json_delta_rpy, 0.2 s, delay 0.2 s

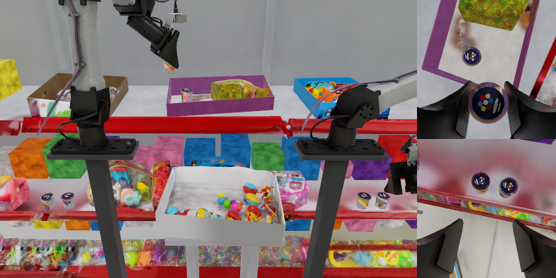R 172 -611 160, 83 17 -53, 20 -98 -1, 74. L 373 142 533, 31 -71 -64, -91 -41 0, 45. Camera -697 13 763, 90 1 -44, 1 -100 0

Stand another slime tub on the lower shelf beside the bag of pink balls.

{"right": {"position": {"x": -1.9, "y": 12.7, "z": 26.1}, "grip": 0.86}, "left": {"position": {"x": -16.4, "y": 21.1, "z": 3.6}, "rotation": {"roll": 0.0, "pitch": -0.1, "yaw": 2.1}, "grip": 0.39}}
